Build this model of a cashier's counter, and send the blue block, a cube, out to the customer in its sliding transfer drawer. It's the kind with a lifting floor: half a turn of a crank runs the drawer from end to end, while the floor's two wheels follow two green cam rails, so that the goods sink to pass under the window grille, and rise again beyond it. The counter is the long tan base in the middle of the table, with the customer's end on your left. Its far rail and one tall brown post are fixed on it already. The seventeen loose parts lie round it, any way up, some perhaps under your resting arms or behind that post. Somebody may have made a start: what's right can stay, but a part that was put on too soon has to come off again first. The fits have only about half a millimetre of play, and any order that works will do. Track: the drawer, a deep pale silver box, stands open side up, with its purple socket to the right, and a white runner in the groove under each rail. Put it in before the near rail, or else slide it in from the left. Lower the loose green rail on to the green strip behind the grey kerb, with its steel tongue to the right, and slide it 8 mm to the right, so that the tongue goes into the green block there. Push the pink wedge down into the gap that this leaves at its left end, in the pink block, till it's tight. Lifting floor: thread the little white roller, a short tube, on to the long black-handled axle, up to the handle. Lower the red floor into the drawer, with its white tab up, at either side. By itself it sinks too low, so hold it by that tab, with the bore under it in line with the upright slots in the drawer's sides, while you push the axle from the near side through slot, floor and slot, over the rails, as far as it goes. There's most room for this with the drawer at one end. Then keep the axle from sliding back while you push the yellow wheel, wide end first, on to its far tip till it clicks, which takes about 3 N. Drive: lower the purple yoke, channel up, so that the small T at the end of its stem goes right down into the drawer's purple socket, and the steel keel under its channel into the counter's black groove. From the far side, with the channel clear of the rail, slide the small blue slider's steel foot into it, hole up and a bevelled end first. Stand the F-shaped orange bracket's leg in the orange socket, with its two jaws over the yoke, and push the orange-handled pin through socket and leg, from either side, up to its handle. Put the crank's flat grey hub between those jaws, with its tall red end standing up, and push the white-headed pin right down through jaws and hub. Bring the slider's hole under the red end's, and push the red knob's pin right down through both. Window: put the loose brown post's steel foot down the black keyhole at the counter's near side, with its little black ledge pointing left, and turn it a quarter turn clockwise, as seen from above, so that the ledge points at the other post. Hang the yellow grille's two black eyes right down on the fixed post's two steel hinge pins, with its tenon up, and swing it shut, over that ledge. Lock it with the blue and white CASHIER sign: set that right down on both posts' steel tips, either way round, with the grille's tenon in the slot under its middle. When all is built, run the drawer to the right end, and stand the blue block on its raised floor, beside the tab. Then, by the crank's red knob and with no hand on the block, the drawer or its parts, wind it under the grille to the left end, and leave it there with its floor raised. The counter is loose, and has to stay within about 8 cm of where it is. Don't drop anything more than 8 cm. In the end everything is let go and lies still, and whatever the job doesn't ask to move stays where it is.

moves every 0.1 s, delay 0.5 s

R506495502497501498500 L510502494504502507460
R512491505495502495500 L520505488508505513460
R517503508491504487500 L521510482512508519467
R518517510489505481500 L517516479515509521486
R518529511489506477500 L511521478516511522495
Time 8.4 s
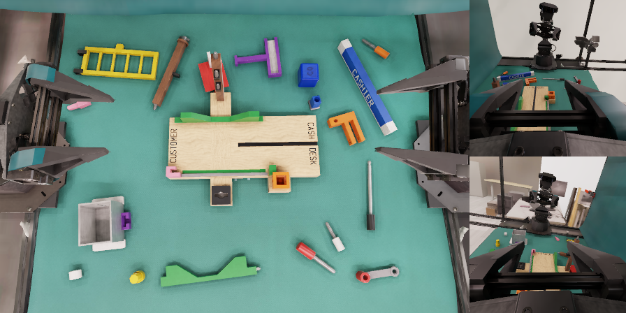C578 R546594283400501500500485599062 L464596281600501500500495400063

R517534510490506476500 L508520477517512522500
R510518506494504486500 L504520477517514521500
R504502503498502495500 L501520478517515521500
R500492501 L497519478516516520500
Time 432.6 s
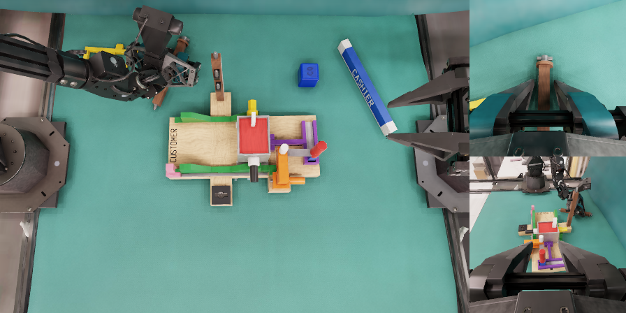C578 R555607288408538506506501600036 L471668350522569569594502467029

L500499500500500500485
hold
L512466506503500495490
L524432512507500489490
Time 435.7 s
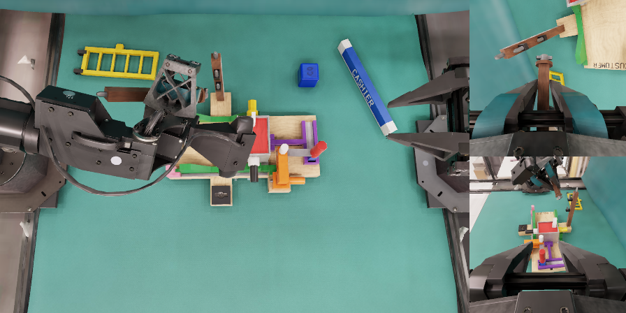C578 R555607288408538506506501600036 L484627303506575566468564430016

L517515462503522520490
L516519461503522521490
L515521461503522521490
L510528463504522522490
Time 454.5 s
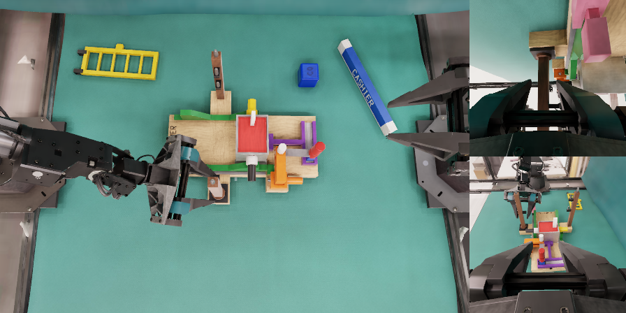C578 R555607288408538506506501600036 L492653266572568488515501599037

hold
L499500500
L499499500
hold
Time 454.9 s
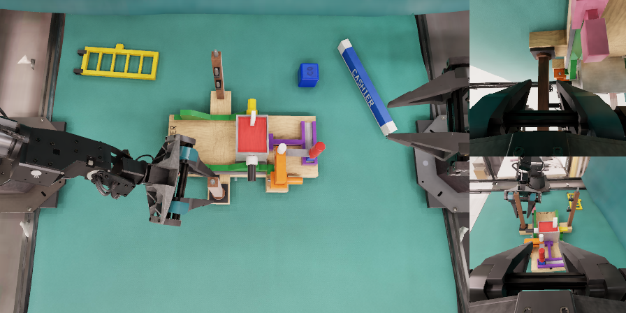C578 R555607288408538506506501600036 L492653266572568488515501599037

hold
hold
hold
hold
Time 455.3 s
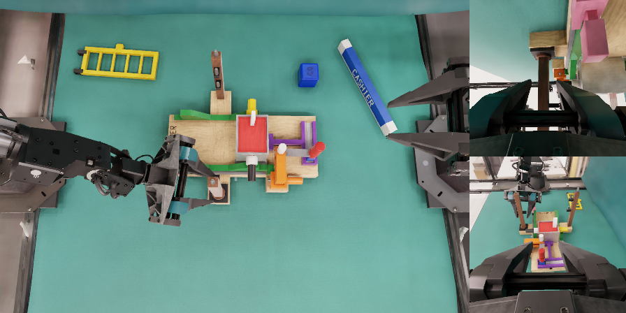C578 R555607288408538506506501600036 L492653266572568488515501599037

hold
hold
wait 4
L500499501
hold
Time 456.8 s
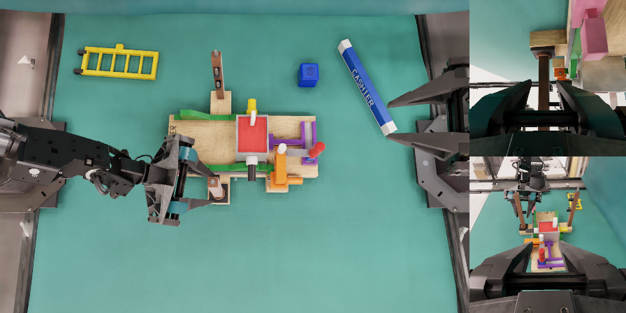C578 R555607288408538506506501600036 L492653266572568488515501599037

hold
hold
hold
hold
L500499500
hold
L499500501
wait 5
L500500501501499501500
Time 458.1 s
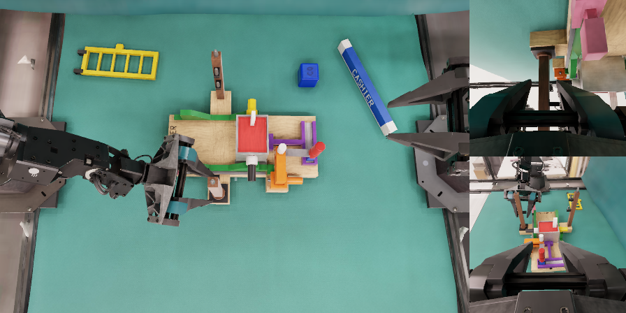C578 R555607288408538506506501600036 L492653266572568488515501599037

hold
hold
hold
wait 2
L500500500500500500500
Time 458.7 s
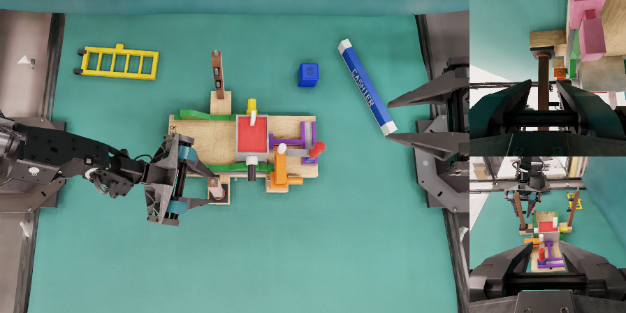C578 R555607288408538506506501600036 L491653266572568488515501599037

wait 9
L500500500
hold
L499499500
hold
hold
hold
hold
hold
hold
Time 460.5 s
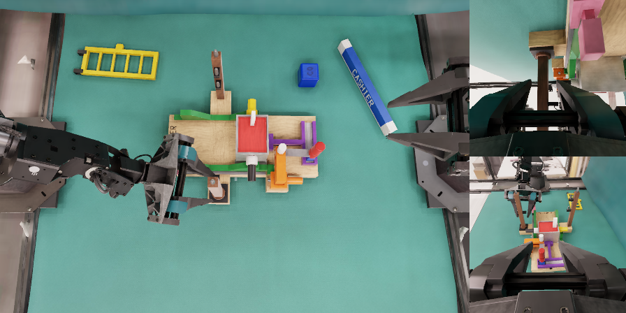C578 R555607288408538506506501600036 L492653266572568488515501599037

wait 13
L499500500
hold
hold
hold
hold
hold
hold
hold
hold
hold
hold
L500499500
L500499500
hold
hold
hold
hold
hold
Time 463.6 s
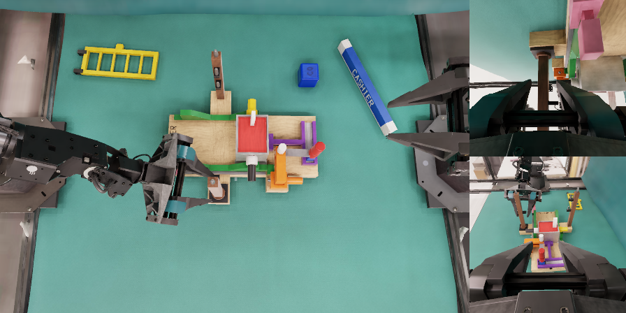C578 R555607288408538506506501600036 L491652266572568488515501599037

hold
L499500500
hold
hold
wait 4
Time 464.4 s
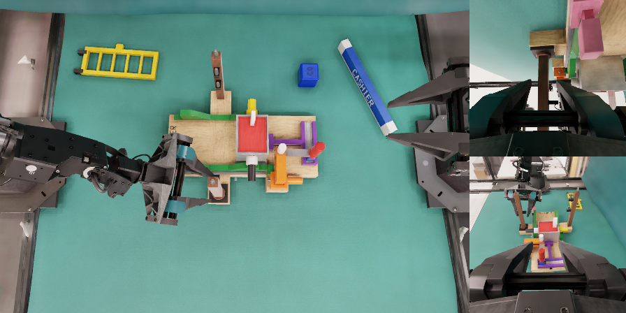C578 R555607288408538506506501600036 L491652266572568488515501599037

hold
hold
L500500499
hold
L500500499500500501500
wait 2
L501498500
L500497500
L500498500
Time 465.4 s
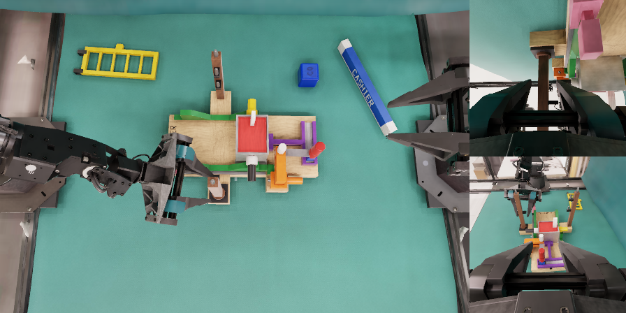C578 R555607288408538506506501600036 L491652266572568488515502599037

L500496501
L499496501500500500500
L499493503500499499500
L497493504
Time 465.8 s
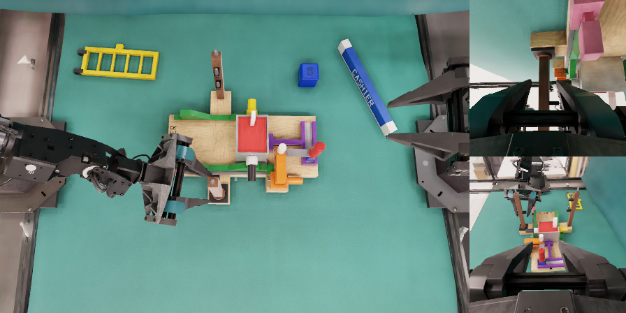C578 R555607288408538506506501600036 L490652266572568487516502599037

L498495504
L498499503
L499501502
hold
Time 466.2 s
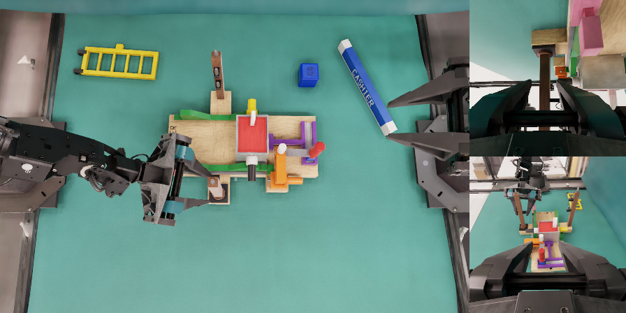C578 R555607288408538506506501600036 L490651266572568487516502599037

hold
hold
hold
hold
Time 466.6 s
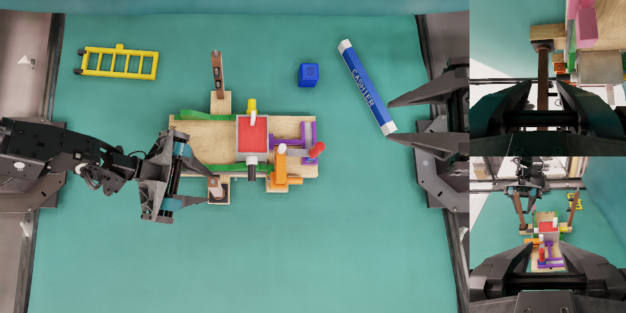C578 R555607288408538506506501600036 L490649267573567487516502599037

hold
hold
hold
L498492503500500498500
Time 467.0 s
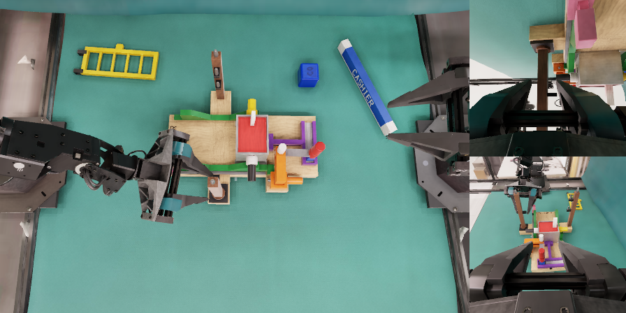C578 R555607288408538506506501600036 L490649267573567487516502599037

L496484505500499496500
L497475514501498492500
L501468521501497489500
L503465526504495488500
L502477517503497492500
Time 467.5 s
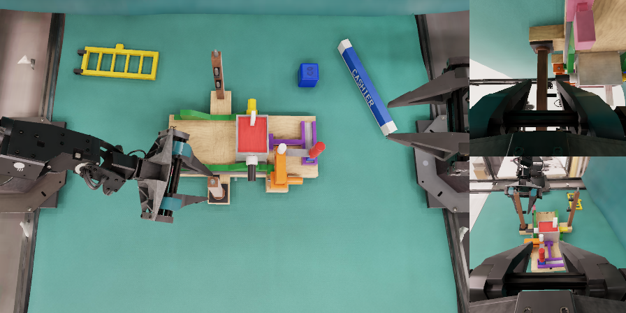C578 R555607288408538506506501600036 L490649267573567487516502599037

L501489507502499496500
L500498501
hold
hold
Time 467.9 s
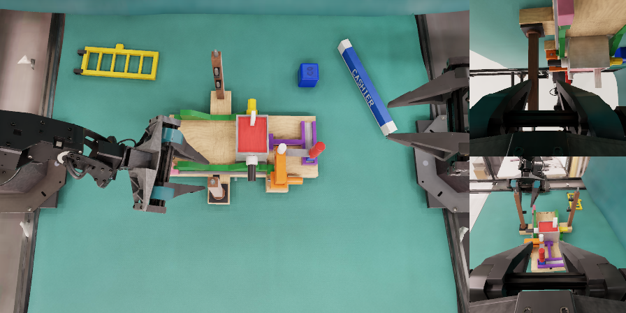C578 R555607288408538506506501600036 L490640272579560490512500599037

hold
L502498501504502499500
L503496501506504498500
L503495501507505498500
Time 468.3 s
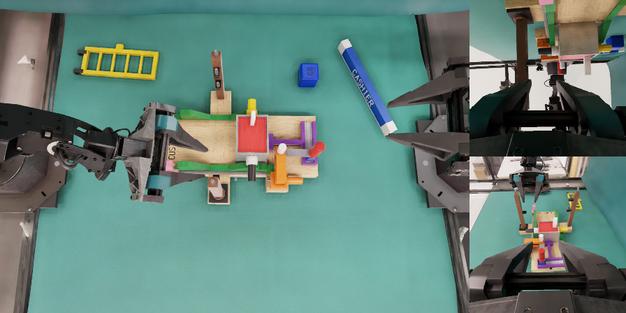C578 R555607288408538506506501600036 L490636275582556493510498599037

L503495501508505498500
L503496501508506498500
L502495500508506498500
L503494500505504498500
L503496500502502498500
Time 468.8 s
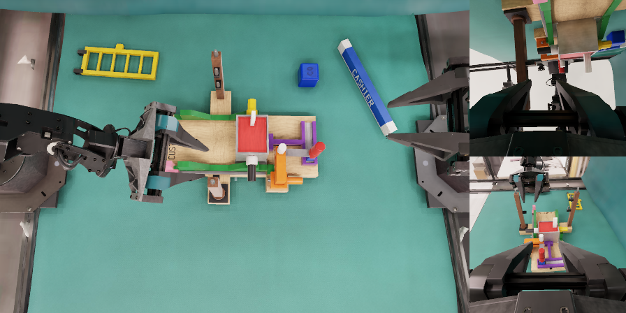C578 R555607288408538506506501600036 L490636276583556493513493599037

L503495500
L503496500
L503496500
L502497500
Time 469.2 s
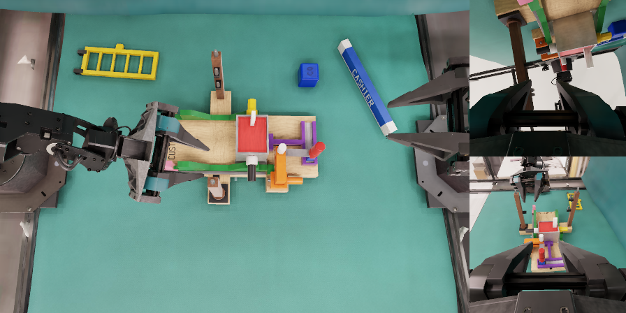C578 R555607288408538506506501600036 L490636276583556493519483597037

L502497500
L502497500
L502497499
L502497500
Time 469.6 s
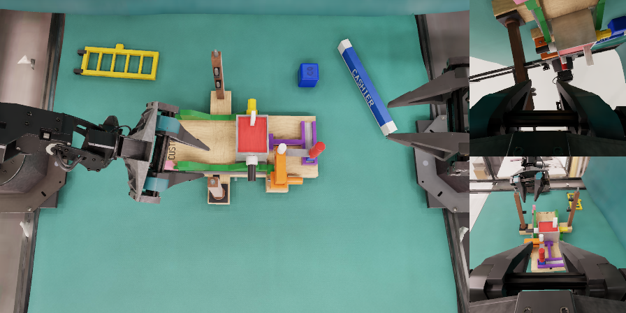C578 R555607288408538506506501600036 L490635276583555493520482596037

hold
hold
hold
hold
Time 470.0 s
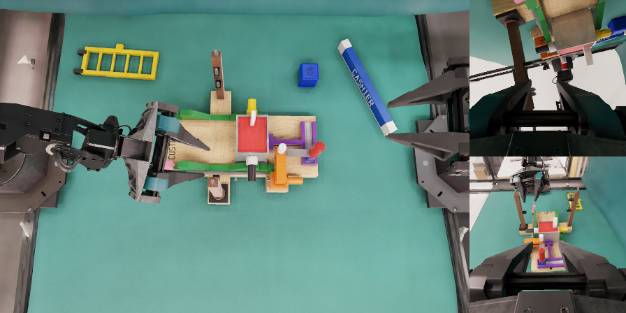C578 R555607288408538506506501600036 L490635276583555493520482596037

hold
hold
L506494507501499497500
L513488514502498493500
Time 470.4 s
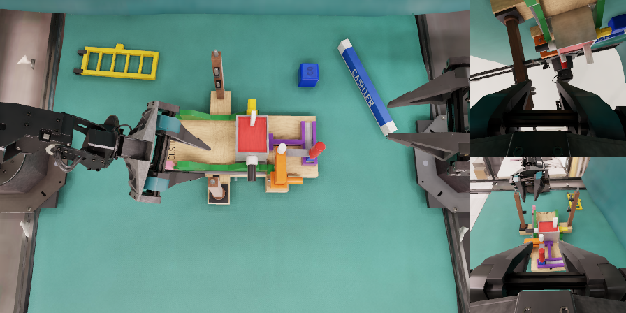C578 R555607288408538506506501600036 L491634276584555493520482596037

L515485519503498491500
L515486521504499491500
L514485523506500490500
L514483524508498490500
